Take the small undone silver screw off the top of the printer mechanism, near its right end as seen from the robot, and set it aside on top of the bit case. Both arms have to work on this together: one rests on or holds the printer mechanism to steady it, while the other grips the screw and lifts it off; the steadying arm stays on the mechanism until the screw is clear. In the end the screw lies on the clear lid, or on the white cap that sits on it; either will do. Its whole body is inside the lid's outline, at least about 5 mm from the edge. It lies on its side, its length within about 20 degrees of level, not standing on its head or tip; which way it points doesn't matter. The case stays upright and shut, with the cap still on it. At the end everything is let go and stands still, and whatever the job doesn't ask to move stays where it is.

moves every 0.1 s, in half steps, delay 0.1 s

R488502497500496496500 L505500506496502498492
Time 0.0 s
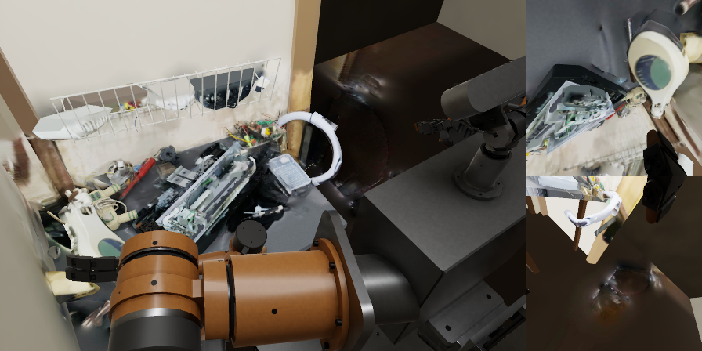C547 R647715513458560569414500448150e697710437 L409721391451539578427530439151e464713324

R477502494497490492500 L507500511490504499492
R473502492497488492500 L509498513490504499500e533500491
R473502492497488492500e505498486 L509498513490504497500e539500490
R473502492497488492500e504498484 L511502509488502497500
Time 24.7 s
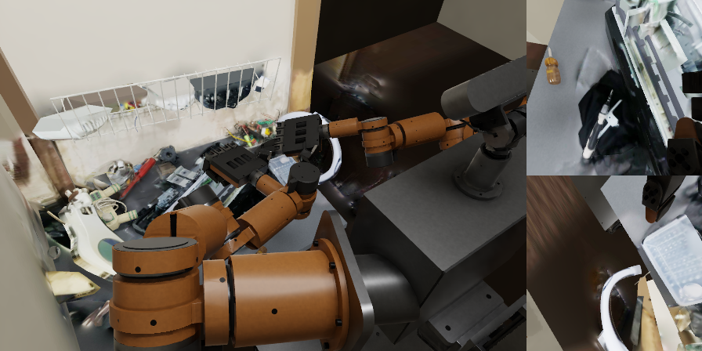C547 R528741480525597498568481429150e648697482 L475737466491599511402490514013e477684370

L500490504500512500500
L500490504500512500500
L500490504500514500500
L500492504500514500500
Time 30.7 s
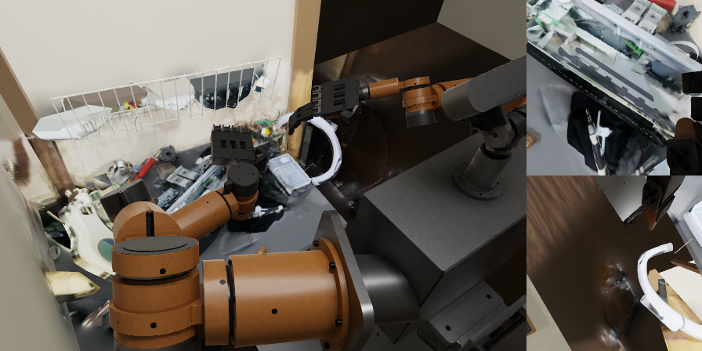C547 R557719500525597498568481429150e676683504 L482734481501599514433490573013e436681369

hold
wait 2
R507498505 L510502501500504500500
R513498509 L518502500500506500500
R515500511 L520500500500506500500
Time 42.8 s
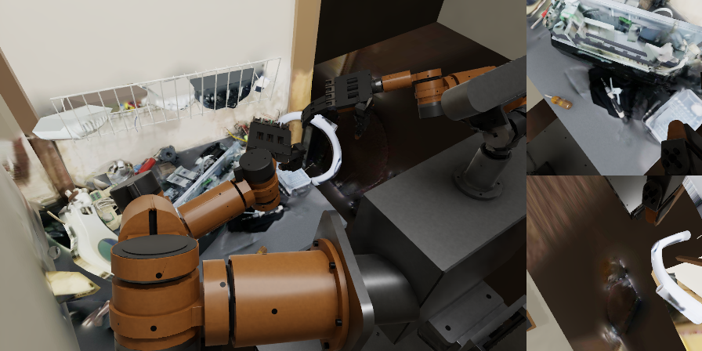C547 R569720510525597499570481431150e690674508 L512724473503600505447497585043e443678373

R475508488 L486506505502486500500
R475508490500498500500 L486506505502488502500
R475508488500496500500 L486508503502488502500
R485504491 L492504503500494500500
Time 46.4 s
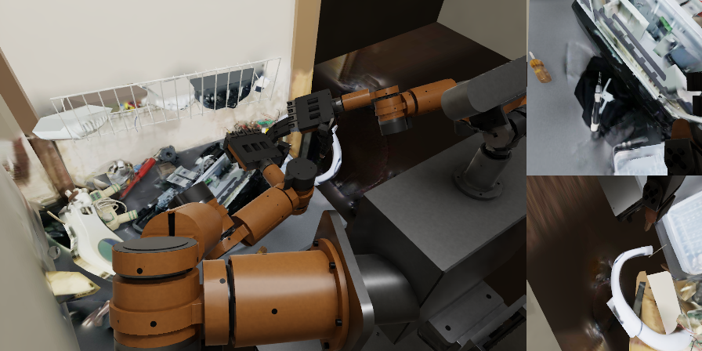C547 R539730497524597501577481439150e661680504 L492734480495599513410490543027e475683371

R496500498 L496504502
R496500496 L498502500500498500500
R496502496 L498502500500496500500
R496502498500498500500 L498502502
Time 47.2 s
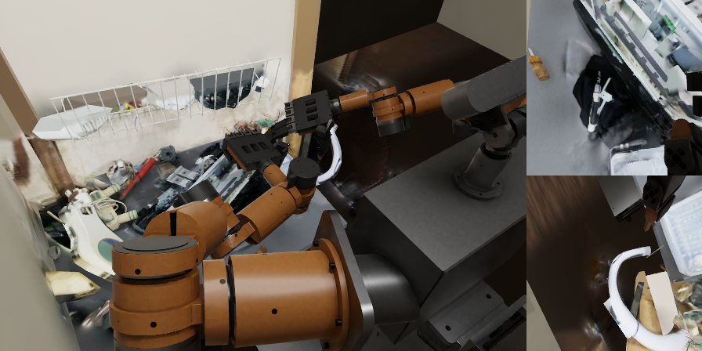C547 R537731496524597502578481440150e659681503 L491736480495599513409490540027e478682371

hold
hold
hold
hold
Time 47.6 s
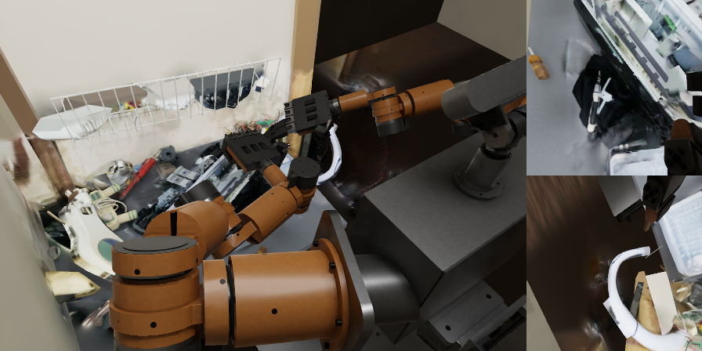C547 R536731496524597502578481440150e658681503 L491736480495599513409490540027e479681371

L498504500
L498506500
L498506500
L498506500
L500506500
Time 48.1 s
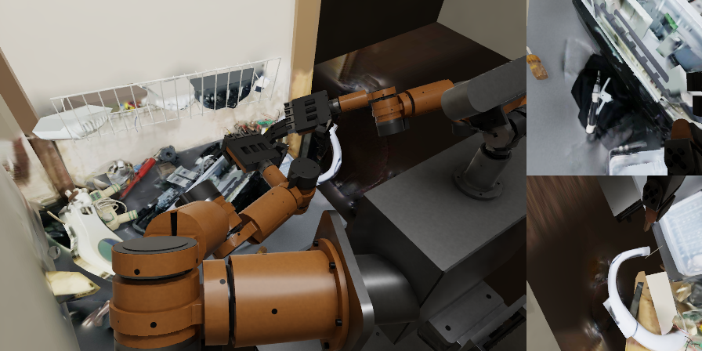C547 R536731496524597502578481440150e658681503 L490737480495599513409490540027e480681371

L500504500
L500504500
L498504500
L500504500
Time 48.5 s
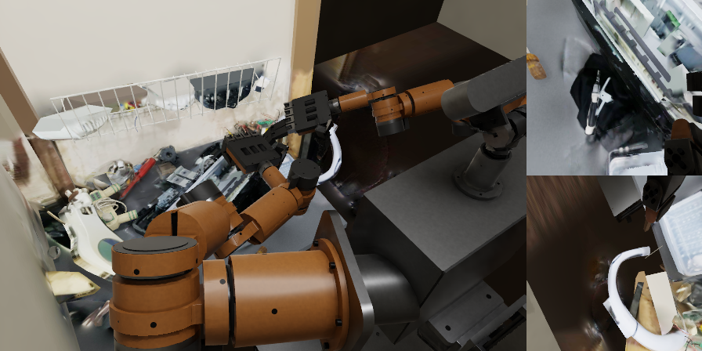C547 R536731496524597502578481440150e658681503 L490738480495599513409490540027e480681371

L500504500
L500504500
L498504500
L500504500
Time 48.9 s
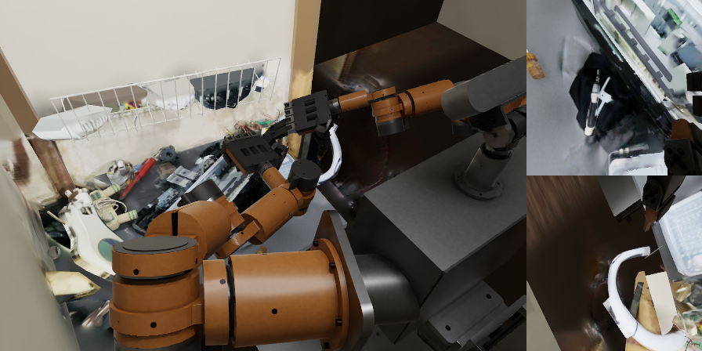C547 R536731496524597502578481440150e658681503 L490739480495599513409490540027e481681371

L500506500
L500504500
L500504500
hold
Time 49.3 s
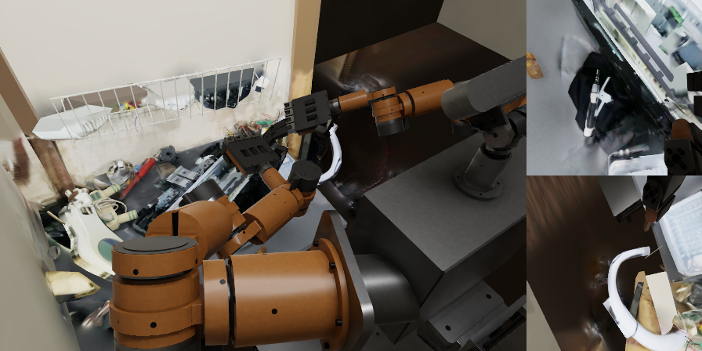C547 R536731496524597502578481440150e658681503 L490739480495599513409490540026e482680371

hold
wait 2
L498502500
L498504500
L496504500
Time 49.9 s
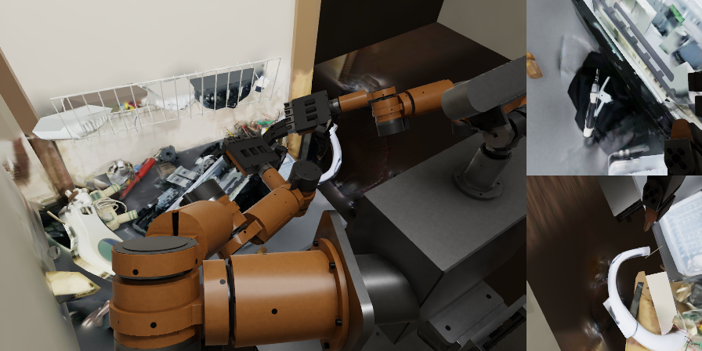C547 R536731496524597502578481440150e658681503 L490740481495599513409490540026e482680371

L494502501
L496500502
L496500500
L496500498
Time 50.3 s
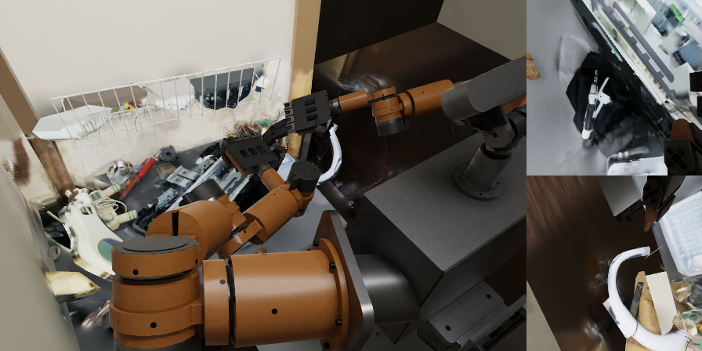C547 R536731496524597502578481440150e658681503 L489740481495599513409490540026e482680371

L494502499500498500500e506504495
L496502500e510504495
L498502498
L496500498
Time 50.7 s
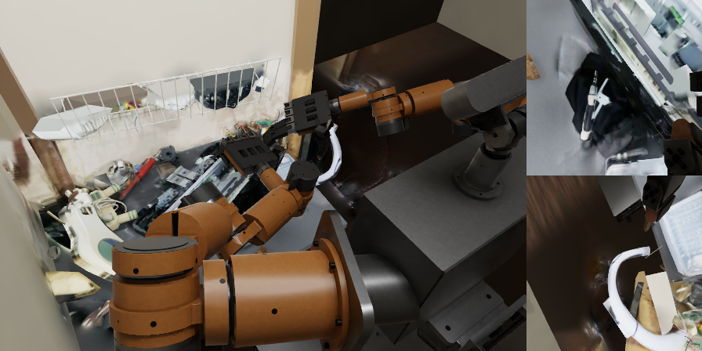C547 R536731496524597502578481440150e658681503 L488740481494599513408490539026e482681371

L494500501
Le508498499
L498502498500498500500e508498499
L496502498e508498499
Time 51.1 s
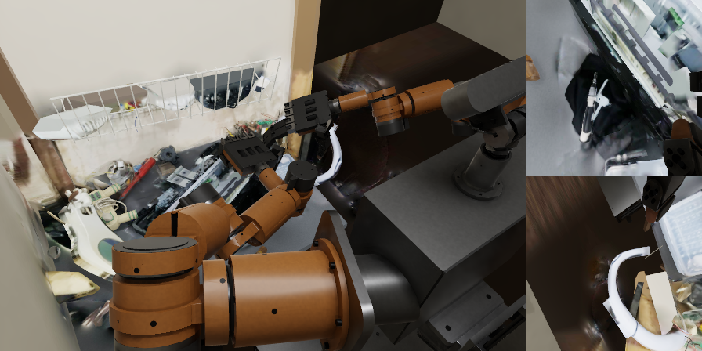C547 R536731496524597502578481440150e658681503 L487740481495599513408490538026e481682371

L496500498
hold
hold
hold
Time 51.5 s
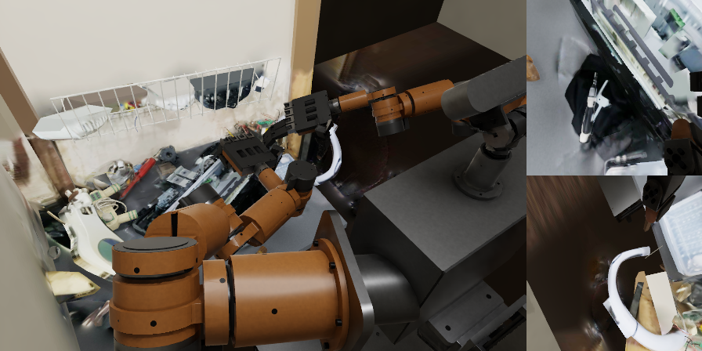C547 R536731496524597502578481440150e658681503 L487740480494599513408490538026e481682370

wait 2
R491504495 L496500500500498500500
R483510490 L492500501
R487508491 L494500501
R489506493 L496500500500498500500
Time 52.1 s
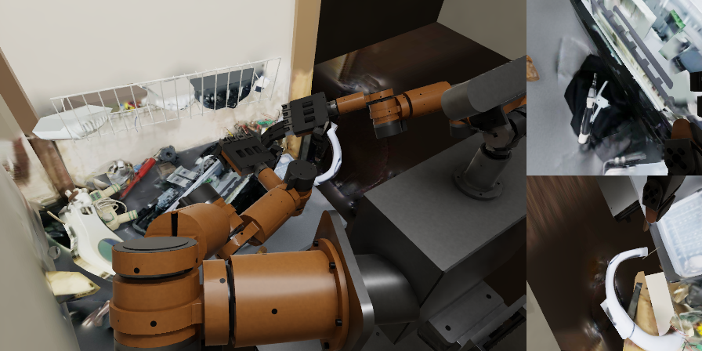C547 R534732495524597502578482440150e656682502 L486740481494599513408490537026e481682371

R487508493 L496500498
R487510491 L496500498
R487508491 L496500500500498500500
R489508493 L496500500e510498499
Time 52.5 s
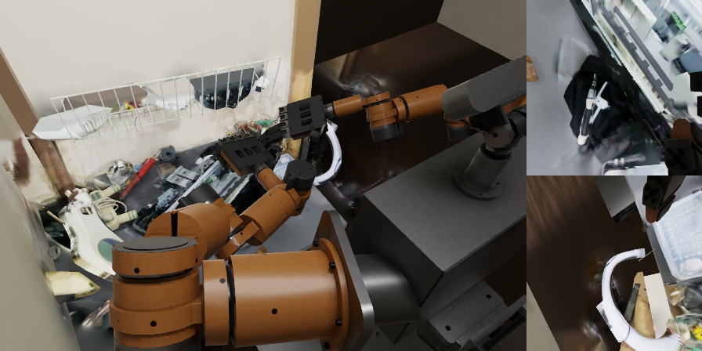C547 R532734493524597502578482440150e654683500 L485740480494599513407490536026e481682371

R491508495 L496500500
R491508495 L496502498
R491506495
R493506495 L498500500500498500500e508496501
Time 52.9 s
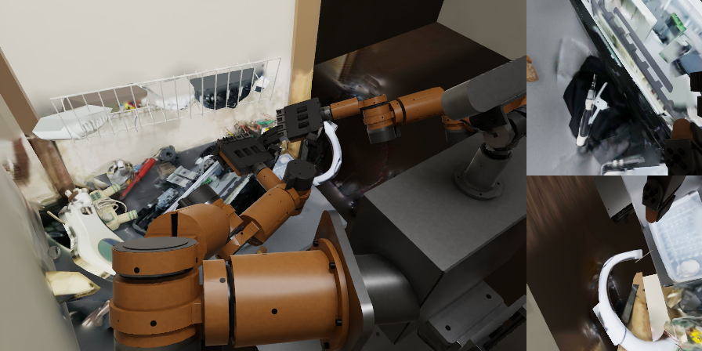C547 R530736492524597502578482440150e652684498 L484740480494599513407490536026e481682371

R494506497 L496500500e508496501
R496504496
R498504498
R498506498 L496500500
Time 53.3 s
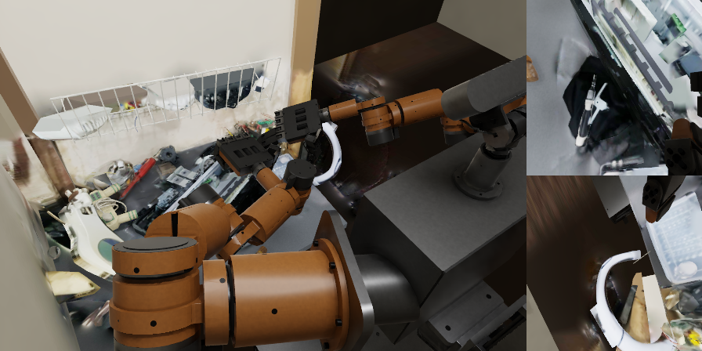C547 R529736491524597502578482440150e651685497 L484740480494599513407490535026e481682371

R498506498 L496500500
R498504498 L498500498
R498504498 L498500498500498500500
R498504498 Le512494501
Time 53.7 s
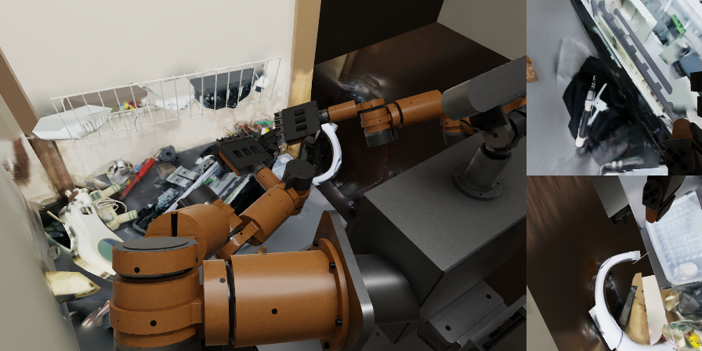C547 R528738491524597502578482440150e650686497 L483740480494599513407490535026e481682370

R498504500 L498500500
R498504500
R500504498
R500504498 L500500502
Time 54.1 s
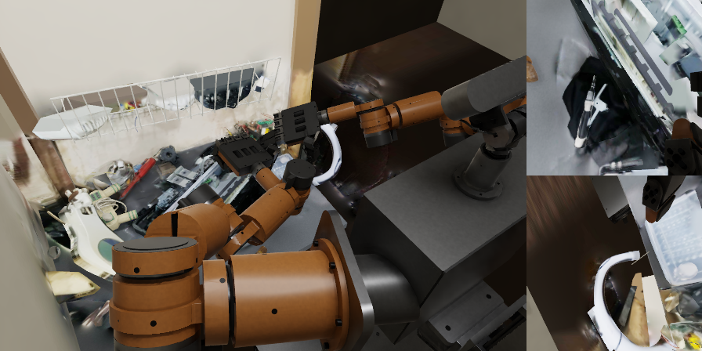C547 R528738491524597502578482440150e650686496 L483740480494599513407490534026e481682371

R500506500 L502500502e516492500
R500506500
R500506500 L502500502
R498504500 L504500502e516494499
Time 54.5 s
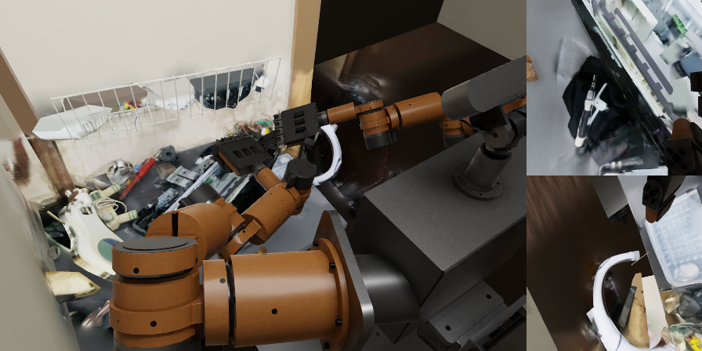C547 R528739491524597502578482440150e650687495 L483740480494599512407490534026e482681371

hold
hold
hold
hold
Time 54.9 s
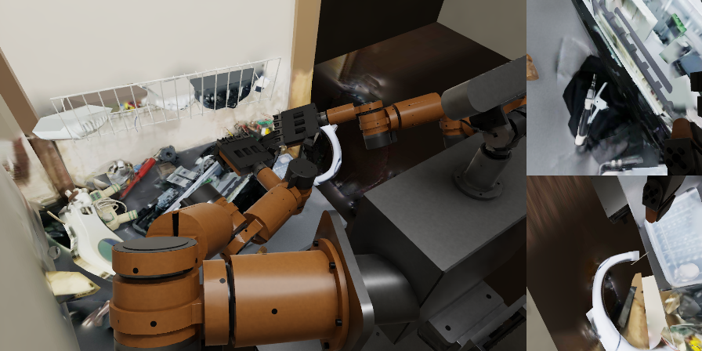C547 R527740491524597502578482440150e650687495 L484740481494599513407490534026e483681371

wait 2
R500502500 L500500502
L500500504
R500502500 L500500504
R500504500 L500500504
R502504500 L500502504
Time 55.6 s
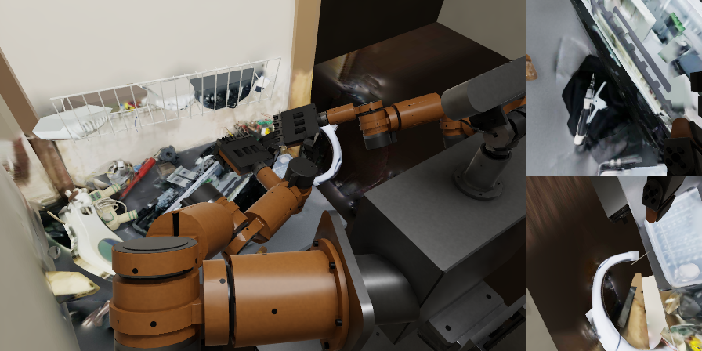C547 R527740491524597502578482440150e650687495 L484740481494599513407490534026e484680371

R502504500 L503502506
R500502500 L502502504
hold
hold
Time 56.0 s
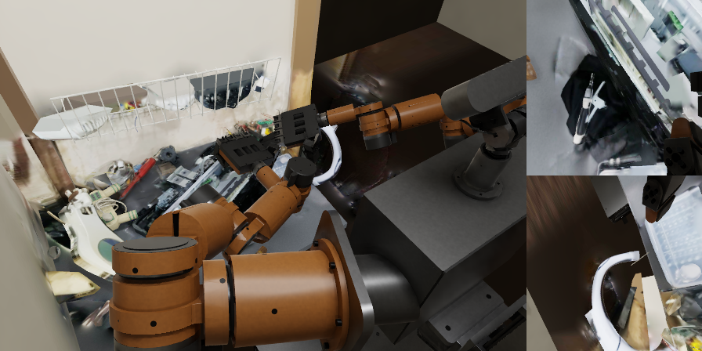C547 R527741491524597502578482440150e650687495 L484740482495599512407491535026e484680371

hold
R498500498 L500500500500500500500
R498500496
R498500496
R498502496
R498502496
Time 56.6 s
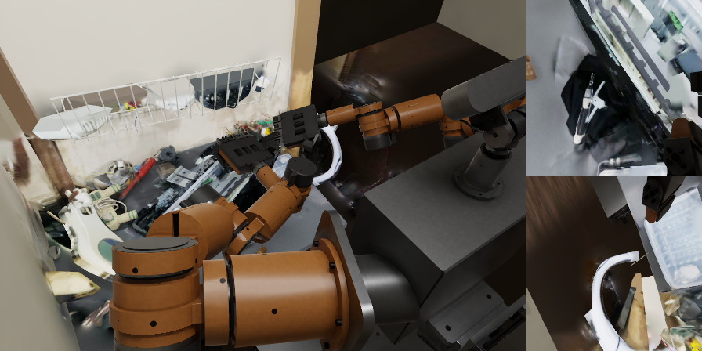C547 R527741490524597502578482440150e650688494 L484740482495599512407491535026e484680371

hold
hold
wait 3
L502500502
hold
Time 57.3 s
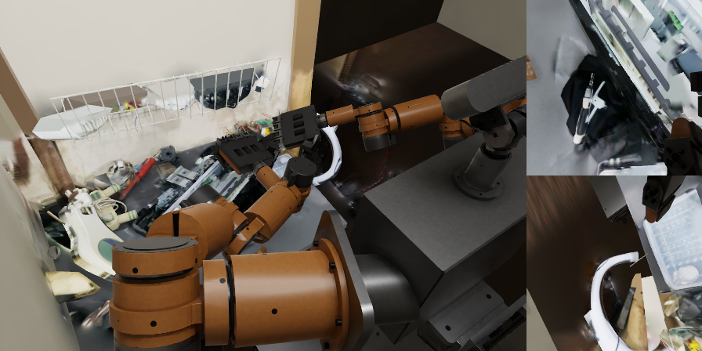C547 R527741490524597502578482440150e649688494 L484740482495599512407491535026e484680371

hold
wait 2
L500502500500502500487
L500504500500502500487
hold
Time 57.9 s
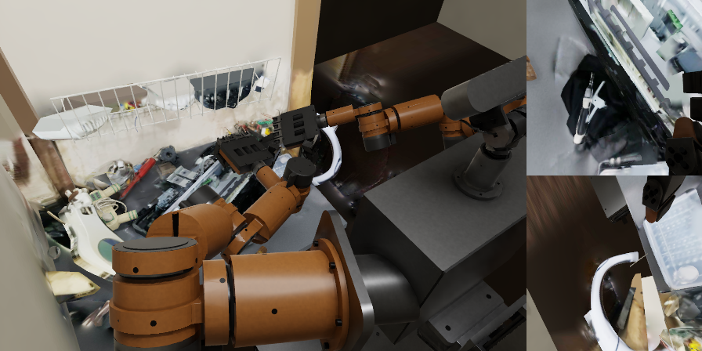C547 R527741490524597502578482440150e649688494 L484741482495599512407491536013e484681371

L502502500
L500504502
hold
hold
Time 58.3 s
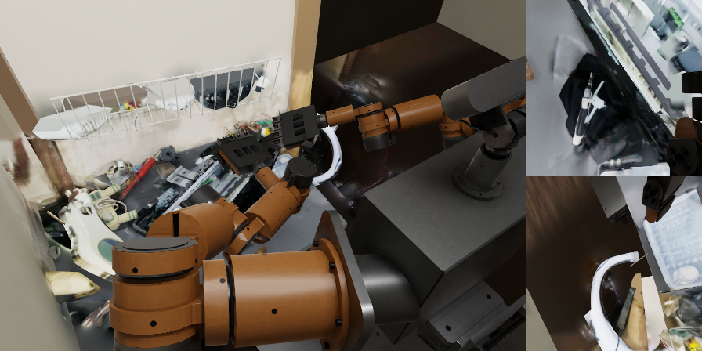C547 R527741490524597502578482440150e649688494 L484741482495599513407491536013e484680371

hold
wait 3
L502496500
L502492500
L500490500e478514496
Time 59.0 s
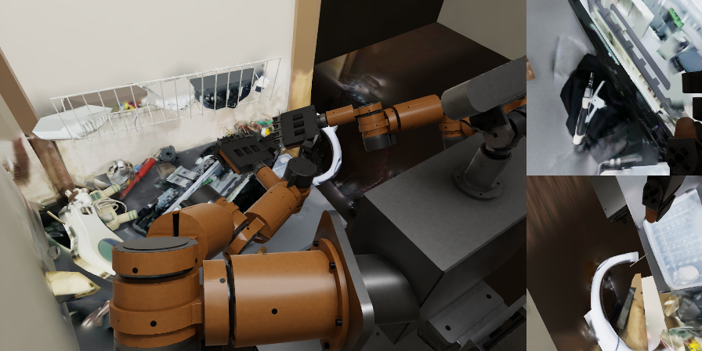C547 R527741490524597502578482440150e649688494 L484741482495599512407491536013e484681371

L498490500e478514498
L500490500
L502490498
L504490498
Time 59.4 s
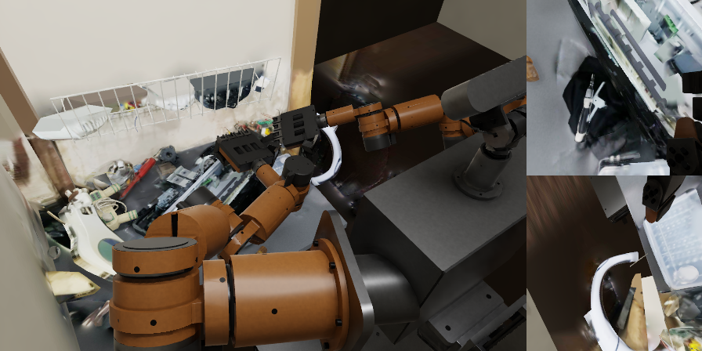C547 R527741490524597502578482440150e649688494 L484738482495599512407491536013e481682370

L504490498
L506490497
L508492497
L506496497
